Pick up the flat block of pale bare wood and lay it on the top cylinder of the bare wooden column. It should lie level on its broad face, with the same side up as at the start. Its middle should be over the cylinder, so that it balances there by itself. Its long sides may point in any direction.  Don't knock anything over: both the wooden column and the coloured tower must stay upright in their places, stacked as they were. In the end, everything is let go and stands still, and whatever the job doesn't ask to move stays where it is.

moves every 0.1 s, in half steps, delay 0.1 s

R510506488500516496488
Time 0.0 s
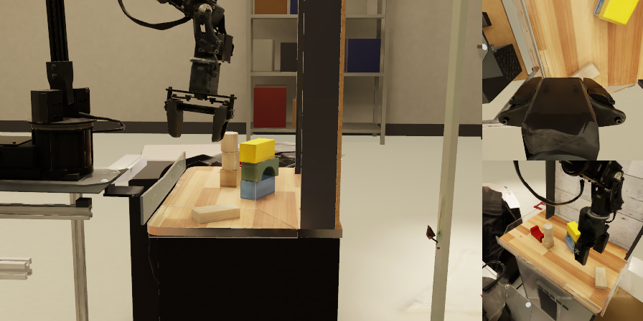C511 R484537467489599493403491525051

R525508476501534491488
R527514472501538491494
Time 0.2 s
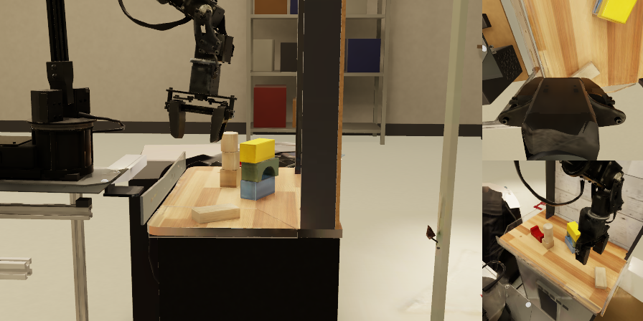C511 R485538466488599493406491532041

R526514471501538491500
R526512474502538489500
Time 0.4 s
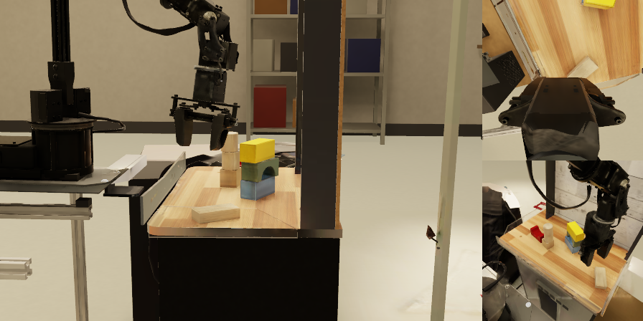C511 R486540463489599493410493543040

R527514477505538489500
R524516475505538489500
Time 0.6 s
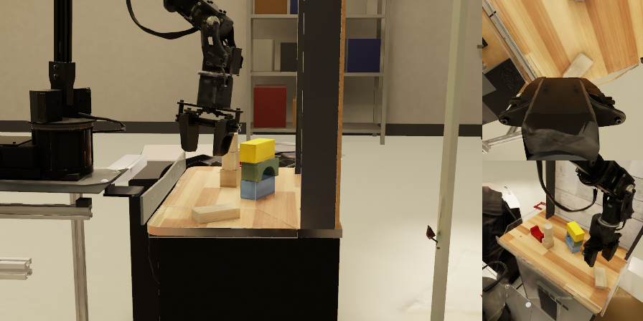C511 R488542462490599495416494554040

R522518476502538489500
R515526484503540492500
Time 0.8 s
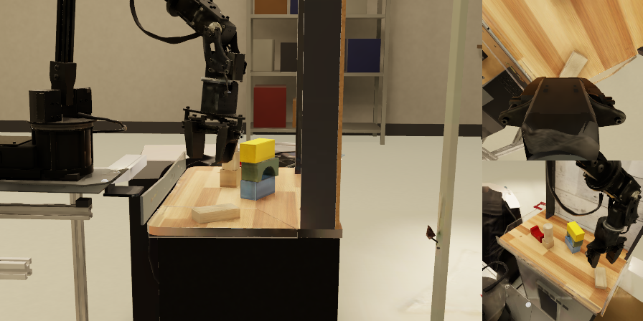C511 R489543460491600496421496561040

R507528493506536494500
R505520496505524496500
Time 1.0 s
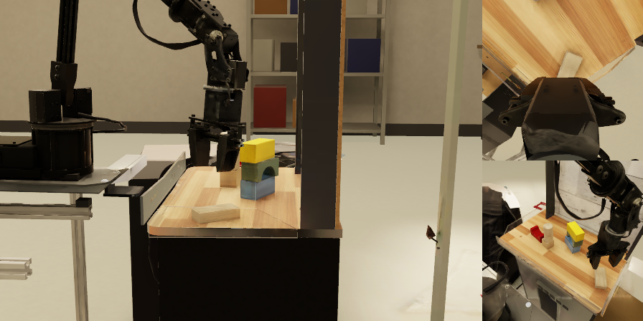C511 R490546459492600497429497571040

R505516496503524495500
R508518495503526492500
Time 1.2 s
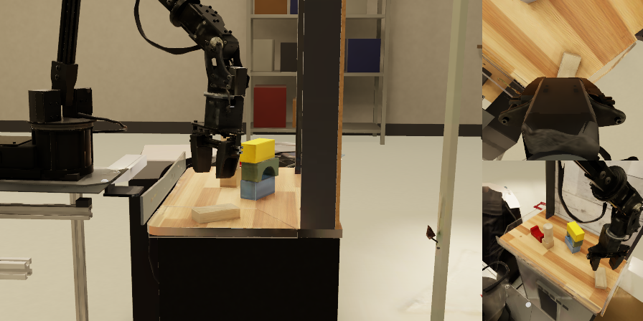C511 R491548458494600498436498577040

R508516495503524492500
R505512496503518495500
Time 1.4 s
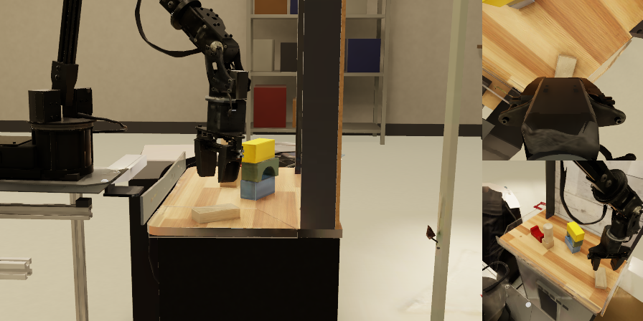C511 R491549458496600498440499580040

R501512498503518495500
R502514497503522495500
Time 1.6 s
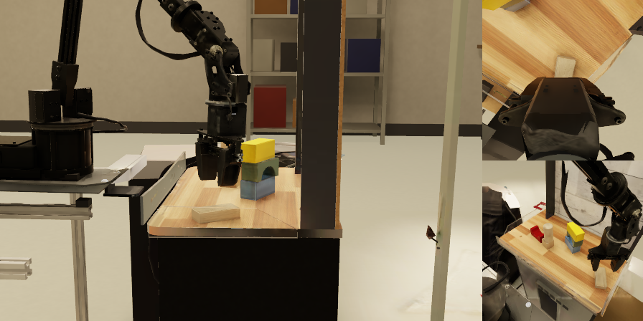C511 R492550458496600498443500582040

R501516498503522495500
R503514499503520495500
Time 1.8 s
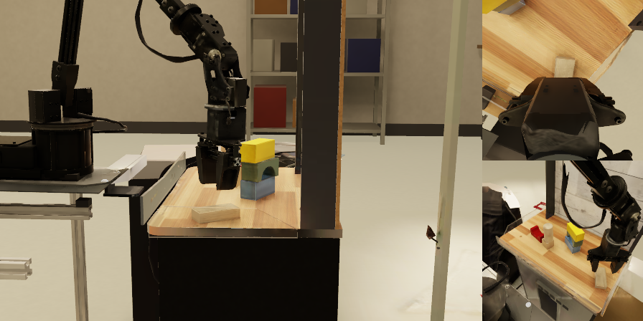C511 R492552458498600498449500586040

R503508499503514495500
R504502498502508497500
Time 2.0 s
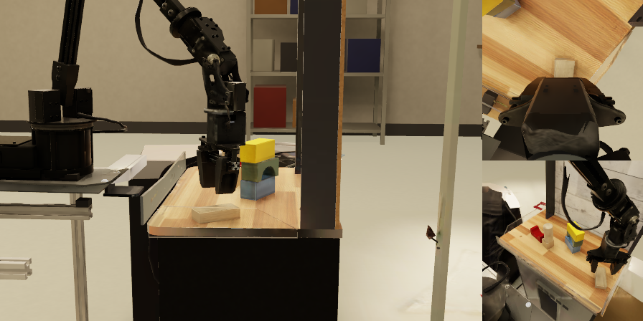C511 R491553458498600498451500587040

R502502497502508497500
R504500498502508497500
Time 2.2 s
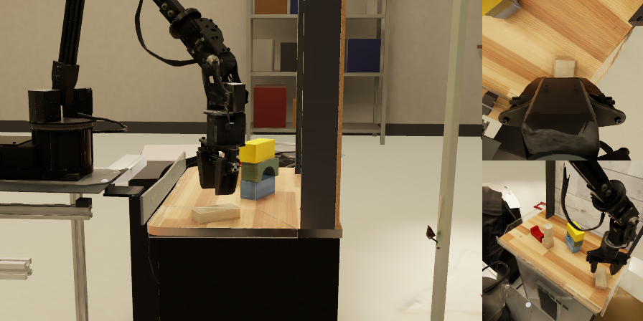C511 R491553458498600498452500588040

R504500498502506497500
R502500497504506498500
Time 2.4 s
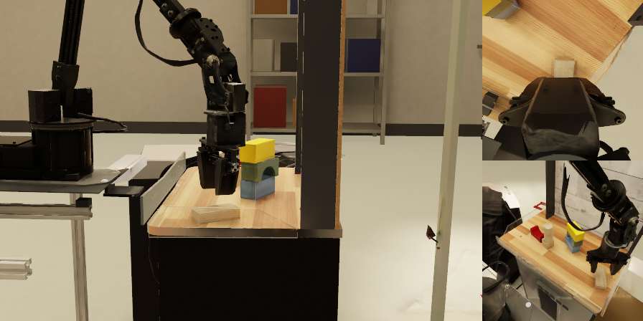C511 R491553458498600499453500588040

hold
hold
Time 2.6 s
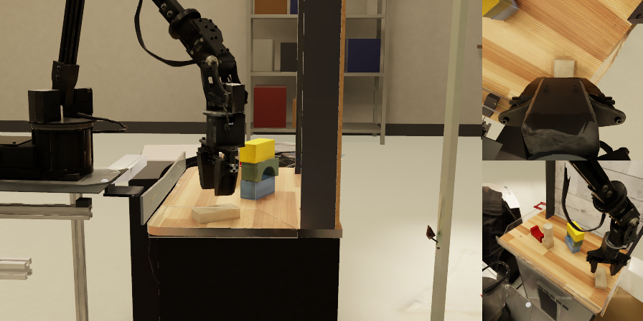C511 R491553458498600500454499589040

hold
hold
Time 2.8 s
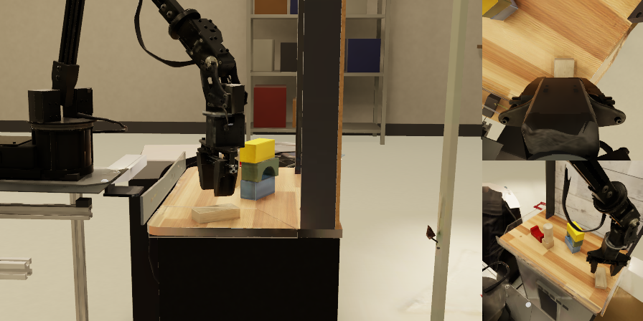C511 R491553458498600500455499589040

R500514500
R500526500
R501526498
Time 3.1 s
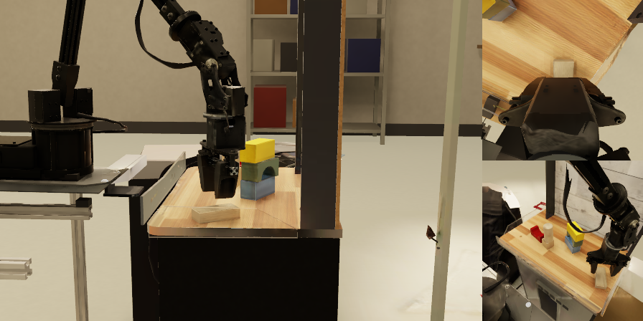C511 R492555458499600500455500589040

R498522499
R497518501
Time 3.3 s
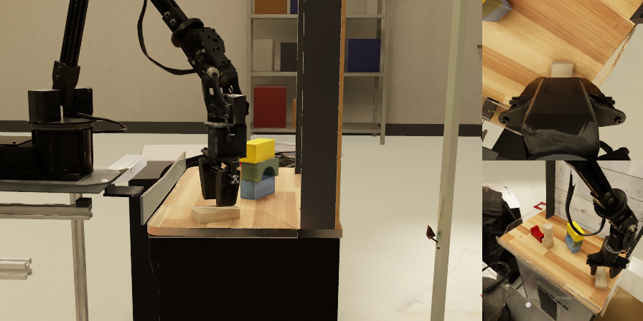C511 R492557457499600500455500589040

R497516501
R497516501
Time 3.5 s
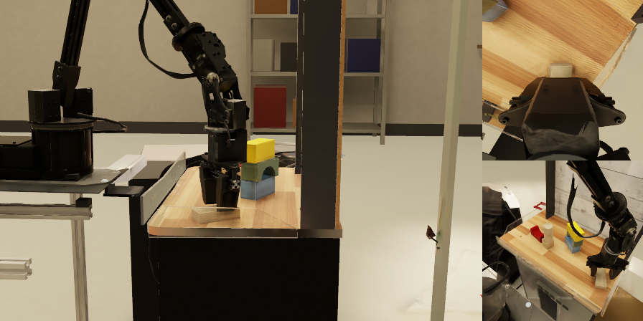C511 R492559457499600500455500590040

R499516502
R496516502
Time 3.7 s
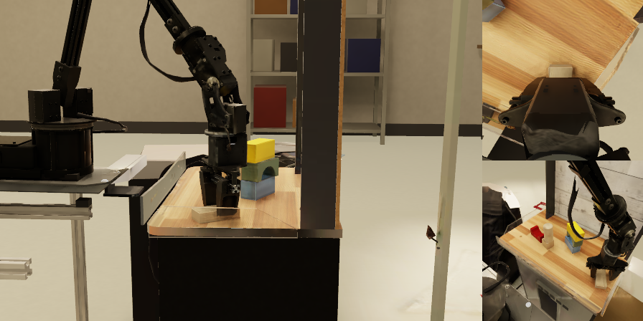C511 R492560457499600500456500590040

R496510502500498500460
R496504502500498500460
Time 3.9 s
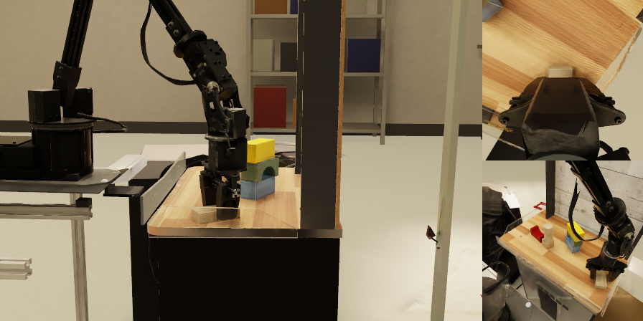C511 R492561457499600500456500590034

R497502501500500500472
R497502501500500500472
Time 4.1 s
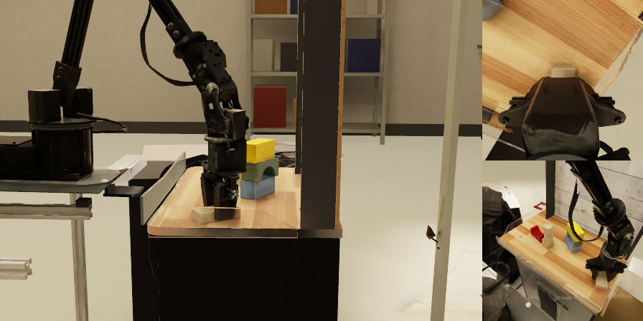C511 R492562457499600500455500589028

R499500502500500500472
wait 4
R505454510498498499490
R511406519497498498490
R518384542496496495490
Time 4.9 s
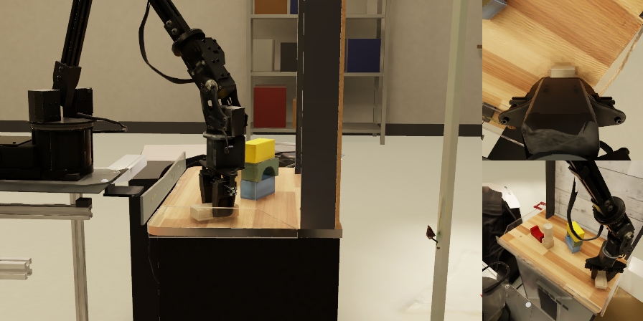C511 R491558458498600501456499590028

R521388564494494494490
R518418569495494497490
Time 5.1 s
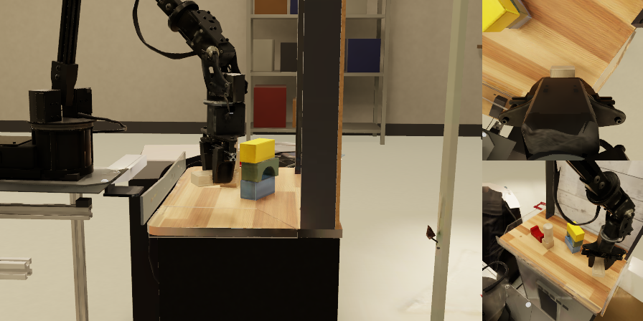C511 R492545466498600502457498590028

R515442562495494497490
R511452560495494497490
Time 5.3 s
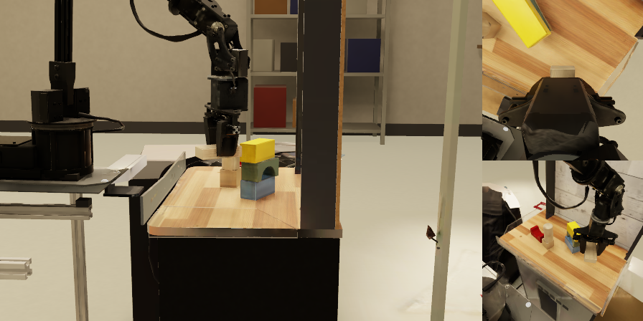C511 R493542471499600501457498590028

R510464540495494497490
R509470544495494497490
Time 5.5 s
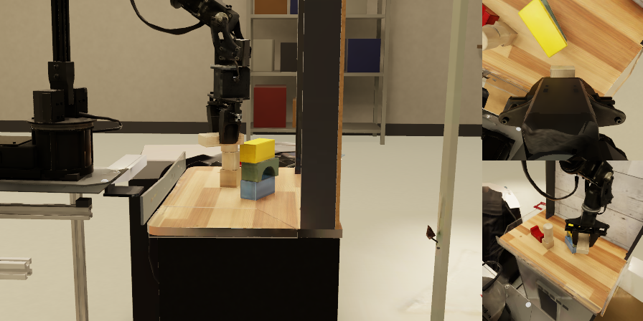C511 R494538478499600501456499590028

R510474559
R512472570495494497490
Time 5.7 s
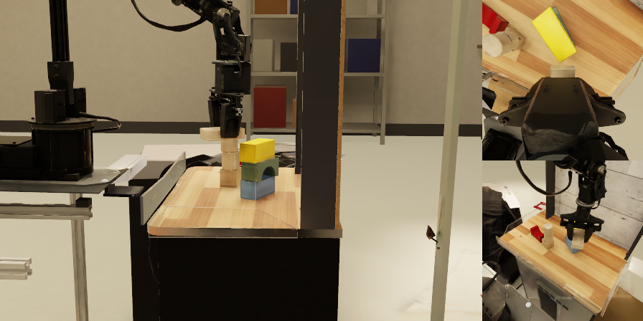C511 R494537484499600501457498590028

R510480569497494498490
R510486561496494500490
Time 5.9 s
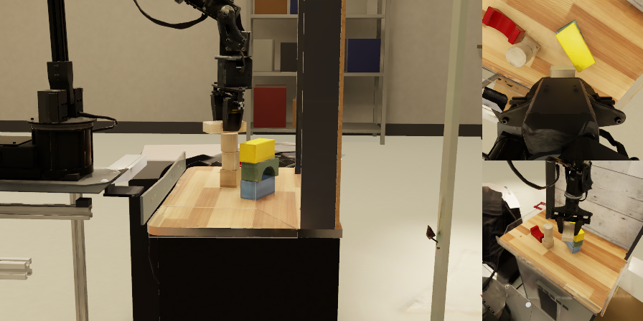C511 R494536489499600501457498590028

R510490551496494500490
R512492541495494497490
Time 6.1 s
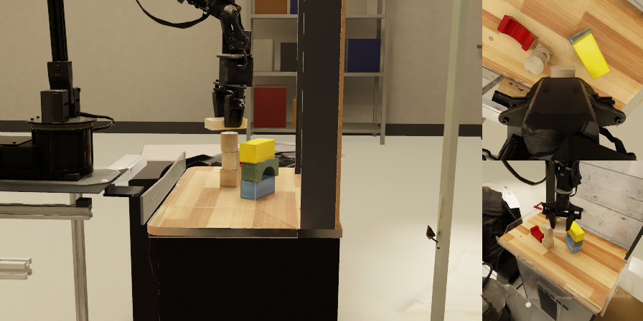C511 R495536497498600501456498590028

R511494531495496497490
R513494525496496495490
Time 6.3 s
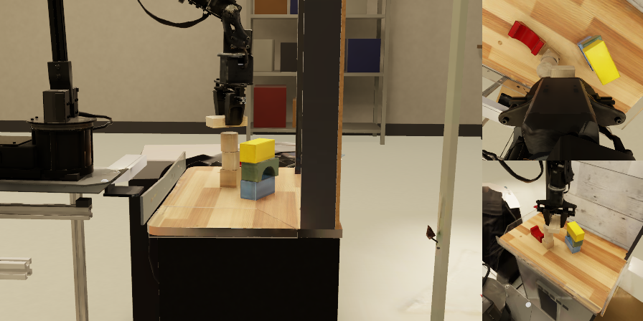C511 R495535499499600501456498590028

R511494519496496495490
R510494514
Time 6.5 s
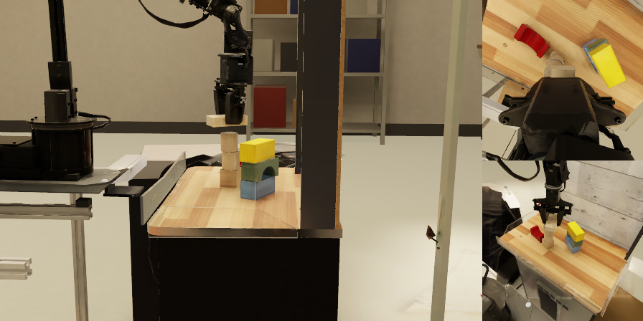C511 R495536502498600501456498590028

R511496512
R511498512
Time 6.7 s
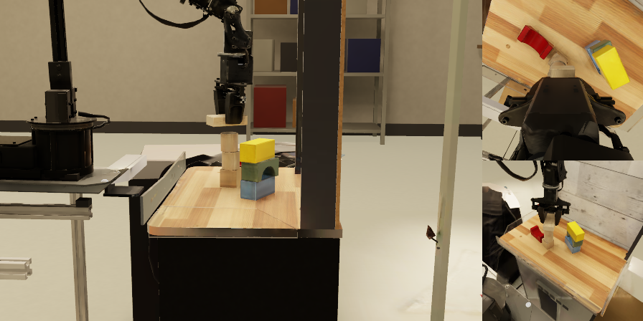C511 R495536503498600501456498590028

R511496512
R511496512
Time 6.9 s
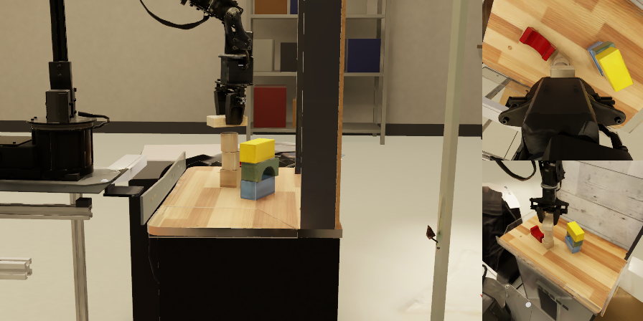C511 R495536505498600501456498590028

R510496511
R508494505497496498490
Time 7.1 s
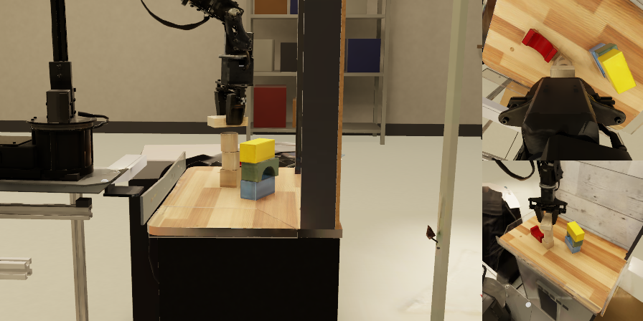C511 R495537506498600501456498590028

R510494499
R510494499495498497490
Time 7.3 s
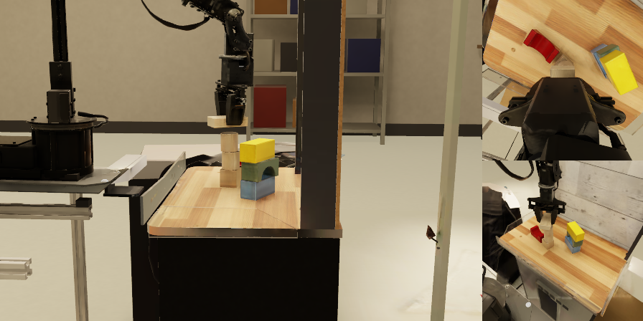C511 R495537506498600501456498590028

R510494499
R510492499498496496490
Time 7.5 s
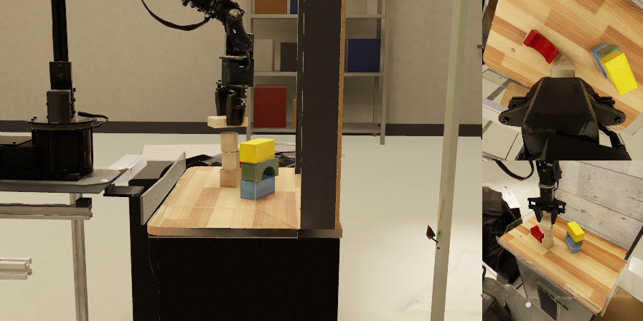C511 R496536507498600501456498590028

R506494499
R504496498
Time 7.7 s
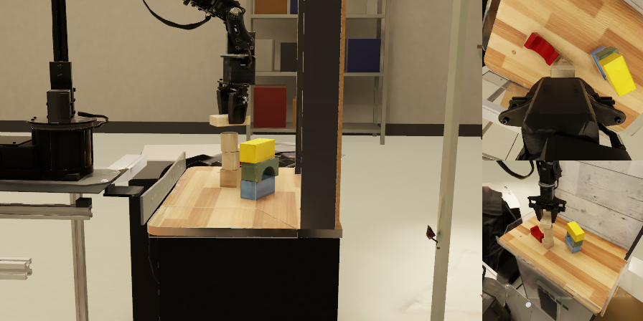C511 R496536507499600501456499590028

hold
hold
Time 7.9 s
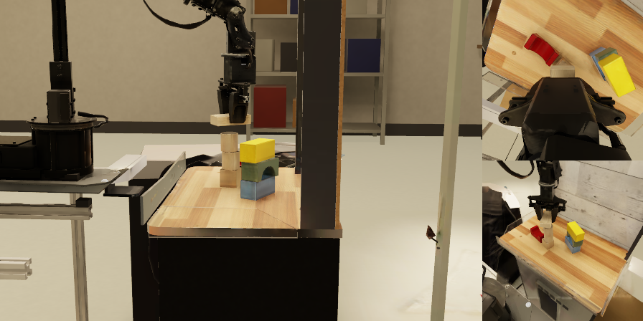C511 R496536507499600501456499590028

hold
hold
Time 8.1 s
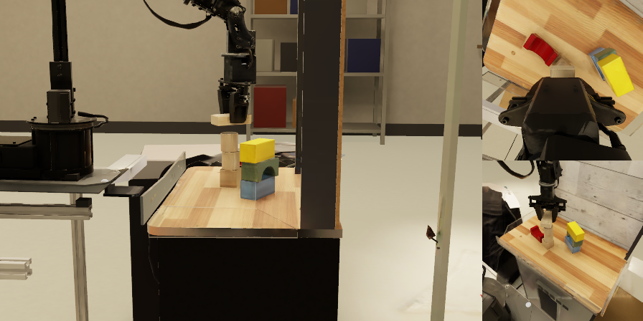C511 R497536507500600501456500590028

R496508495
R493512493499500502490
R492514490
R490516489
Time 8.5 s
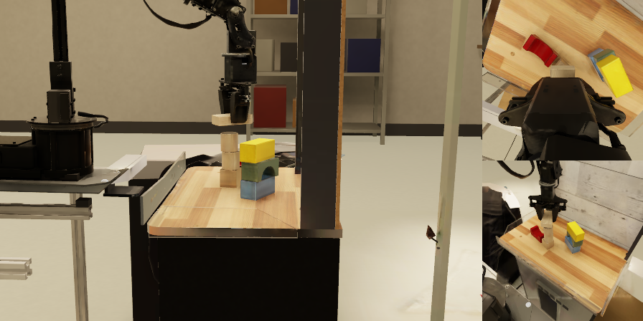C511 R497536507501600500456500590028

R489518488498502503490
R489516488
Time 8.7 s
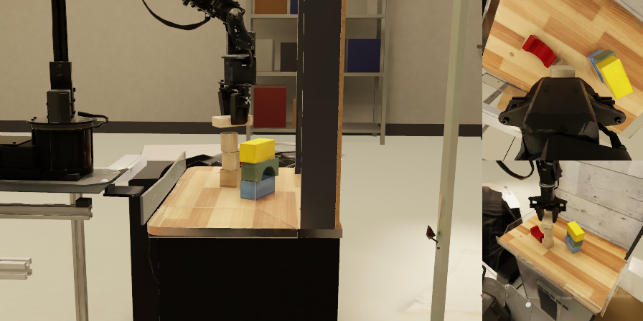C511 R497537506501600500455500589028

R494514491
R494516494
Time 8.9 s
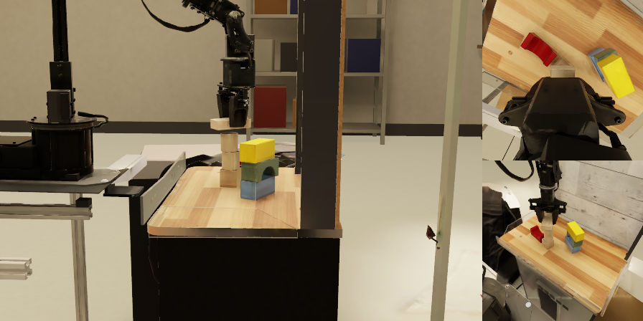C511 R496538506501600500455501589028

R494512491
R493508493
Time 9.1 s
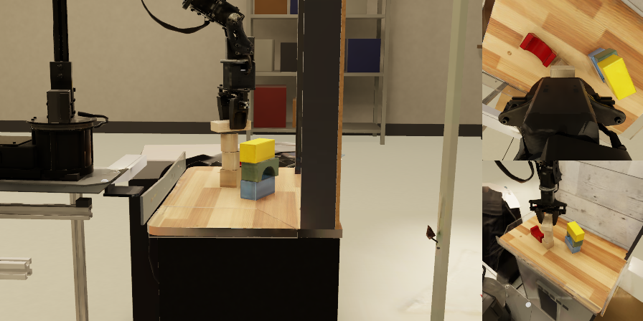C511 R496538506501600500455501589028

R494506494
R495506492
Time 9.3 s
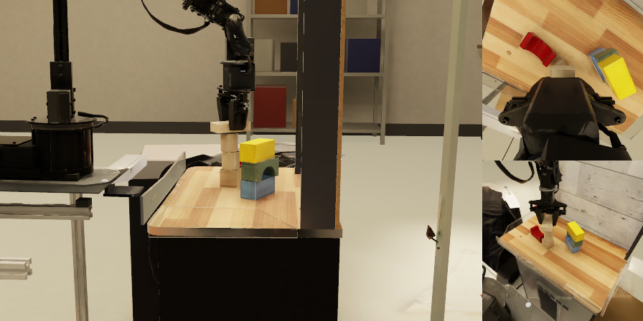C511 R496539506500600500455500589028

R495506492
R497504493
R496504495
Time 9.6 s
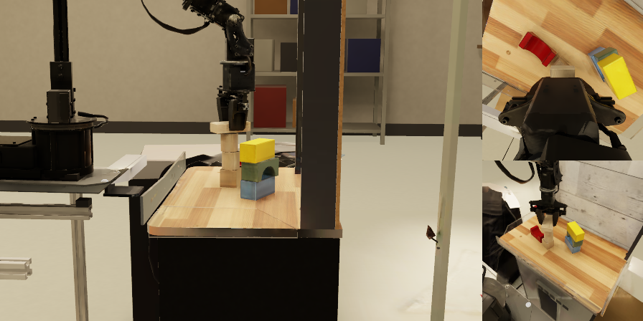C511 R496539505500600500456500590028

R497504498
hold
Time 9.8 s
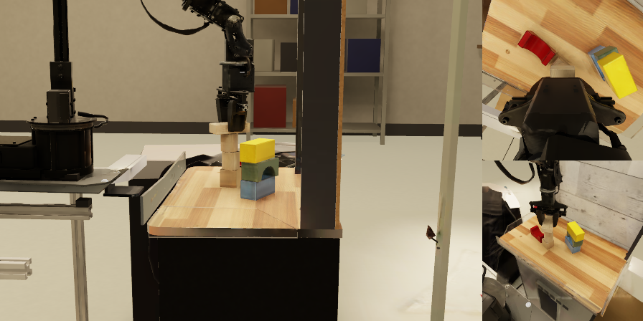C511 R496539505500600500456500590028

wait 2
R498500499500500500524
R500500500500500500523
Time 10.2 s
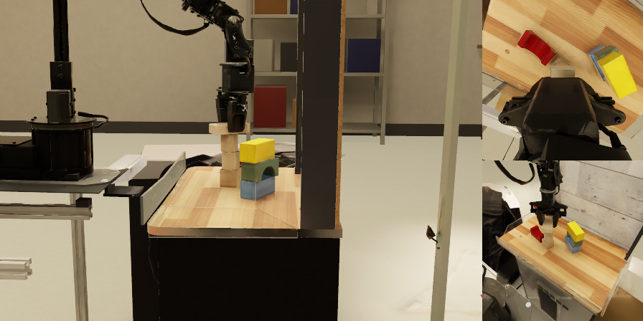C511 R496539505500600500456500590030

R500500500500500500519
hold
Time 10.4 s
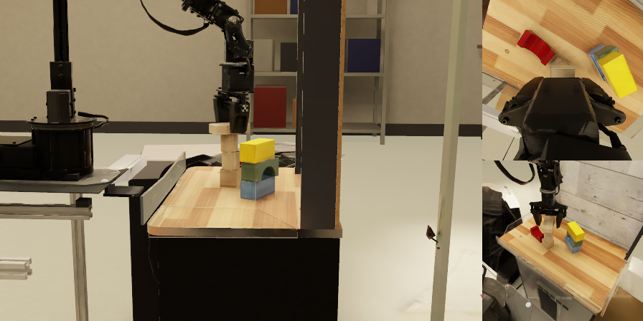C511 R496539505500600499456500590050

hold
hold
